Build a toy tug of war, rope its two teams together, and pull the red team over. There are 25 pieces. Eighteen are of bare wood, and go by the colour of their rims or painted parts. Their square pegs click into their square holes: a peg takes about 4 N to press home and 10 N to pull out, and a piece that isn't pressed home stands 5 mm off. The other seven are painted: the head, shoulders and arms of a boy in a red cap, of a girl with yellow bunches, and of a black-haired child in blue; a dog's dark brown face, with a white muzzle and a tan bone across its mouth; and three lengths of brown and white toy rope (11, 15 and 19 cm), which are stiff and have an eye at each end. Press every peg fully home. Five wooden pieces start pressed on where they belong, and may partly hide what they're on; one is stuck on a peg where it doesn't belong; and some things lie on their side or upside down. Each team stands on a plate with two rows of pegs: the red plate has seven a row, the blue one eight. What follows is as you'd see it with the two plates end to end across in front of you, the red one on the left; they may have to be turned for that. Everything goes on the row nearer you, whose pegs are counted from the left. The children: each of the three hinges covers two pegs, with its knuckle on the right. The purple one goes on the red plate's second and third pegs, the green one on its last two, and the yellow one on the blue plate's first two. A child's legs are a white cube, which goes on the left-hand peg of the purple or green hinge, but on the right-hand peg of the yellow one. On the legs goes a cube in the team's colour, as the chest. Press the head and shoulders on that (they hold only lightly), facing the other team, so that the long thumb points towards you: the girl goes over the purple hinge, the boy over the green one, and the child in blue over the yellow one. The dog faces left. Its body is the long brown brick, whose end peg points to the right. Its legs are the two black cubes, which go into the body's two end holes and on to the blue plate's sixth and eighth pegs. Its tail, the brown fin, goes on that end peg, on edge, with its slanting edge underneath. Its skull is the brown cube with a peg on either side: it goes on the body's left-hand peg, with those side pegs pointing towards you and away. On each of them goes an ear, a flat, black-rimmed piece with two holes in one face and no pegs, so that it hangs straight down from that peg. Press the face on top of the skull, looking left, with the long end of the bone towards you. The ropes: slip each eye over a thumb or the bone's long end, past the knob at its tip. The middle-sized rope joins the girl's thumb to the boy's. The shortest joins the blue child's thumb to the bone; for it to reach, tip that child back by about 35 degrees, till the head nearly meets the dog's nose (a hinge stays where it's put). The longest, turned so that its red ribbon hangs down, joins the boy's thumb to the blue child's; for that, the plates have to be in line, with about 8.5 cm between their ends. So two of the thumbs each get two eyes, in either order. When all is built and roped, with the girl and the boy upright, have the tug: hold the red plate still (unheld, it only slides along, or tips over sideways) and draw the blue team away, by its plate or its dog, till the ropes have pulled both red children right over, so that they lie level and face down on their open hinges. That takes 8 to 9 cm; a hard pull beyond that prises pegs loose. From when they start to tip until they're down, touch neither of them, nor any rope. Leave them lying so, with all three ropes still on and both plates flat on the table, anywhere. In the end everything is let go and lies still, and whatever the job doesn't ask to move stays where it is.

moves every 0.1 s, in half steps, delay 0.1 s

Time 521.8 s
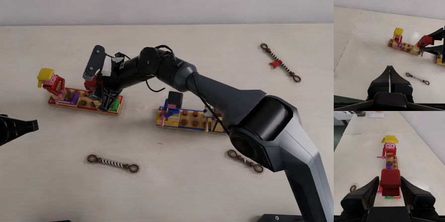C562 R449643344426565515517497599052 L415625308491582557599500515000

R499470503
R501468502
R498468501
R499468503
R508454497498500505500
R514440493
R521424493
R525410493498500505500
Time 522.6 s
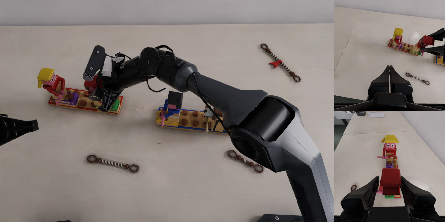C562 R450642343426566514516497599052 L415625308491582557599500515000

R545406501497508503500
R567406511498514501500
R604410513498522494500 L517498513497508497500
R630414514499528490500 L534496526494516496500
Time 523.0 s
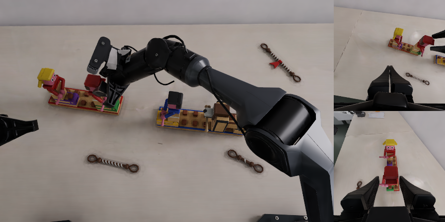C562 R459633343429569516520497598052 L415625308491582557599500515000

R653420507502532487500 L568490550490530491500
R663426501504534486500 L595492567485540486500
R668434491504534486500 L626496577481548483500
R668440484504536488500 L646500579479552482500
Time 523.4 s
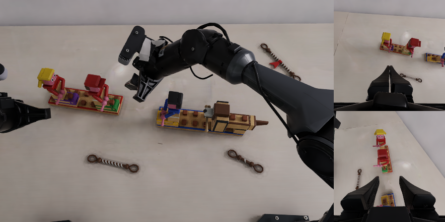C562 R484626342441576527535493593052 L428622319507584553600494495000

R667450476506536487500 L660510570478552480500
R665456468506536487500 L667514561479552482500
R662466461508536487500 L672524544479550482500
R660472455508536487500 L674530533479550482500
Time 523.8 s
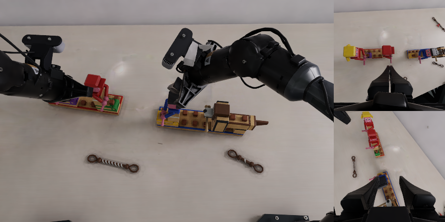C562 R511623336455581538549487586052 L454624331529588538593482469000

R649482453509534489500 L667534518480546484500
R640486452509532489500 L659536508480542486500
R620490454507530491500 L639534498483536489500
R605492460508526493500 L622534492484532491500
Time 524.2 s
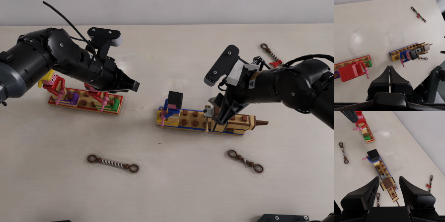C562 R534625327470583547560478577052 L480630334544587521582471450000

R582492467509522495500 L592536491491522493500
R567490473507518495500 L571540497496516495500
R542484486506512500500 L546544493495508498500
R524478496505510502500 L531546491495504498500
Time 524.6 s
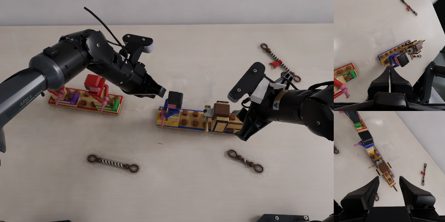C562 R544627322478583550564473572052 L492636333548587513576467444000

R511478501504508505500 L518532492
R508476504504506505500 L510522492
R507476502504506505500 L507514495
R507476502504506505500 L507512495
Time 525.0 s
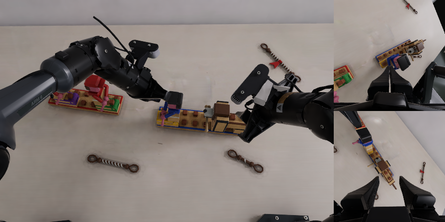C562 R545627322478583551564473572052 L494639333549586512575465444000

R507476502504506505500 L504510494
R507476502504506505500 L504508494
R507476502504506505500 L504506494
R507476502504506505500 L503506497
R507476502504506505500 L503506497
R507476502504506505500 L503506497
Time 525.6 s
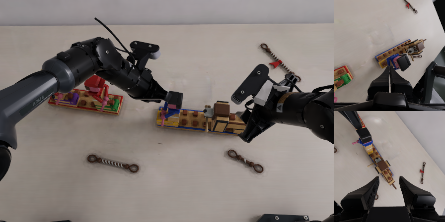C562 R545627321478583551564473572052 L494640333549586512575465444000

R505480502504506505500 L503506497
R501484504504504505500 L503506497
R501490504 L503504497
R499492504 L501502497
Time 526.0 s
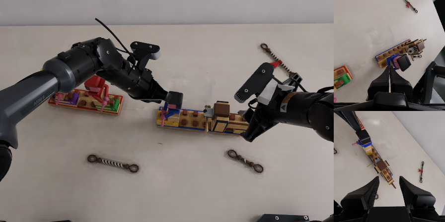C562 R546625321478582552566473570052 L494640333549586512575465444000

R499492503
R497492503
R497492503
R497492503
R497492503
R497492503
R499494503
R498496501
